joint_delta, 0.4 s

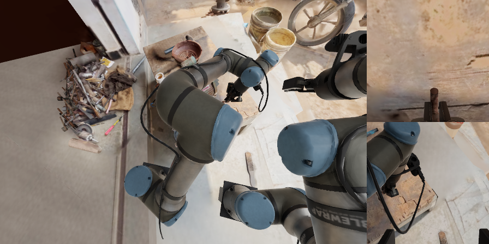R joints -73 -55 -112 -78 84 15, 377 -278 404, 45 0 -89, 1 -100 0, 88. L joints -116 -128 -80 -84 106 32, 521 -97 44, -21 37 -91, -87 -49 0, 11. Camera 52 -15 833, 34 17 -93, 22 -97 -10

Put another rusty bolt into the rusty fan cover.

L533447699400506505489
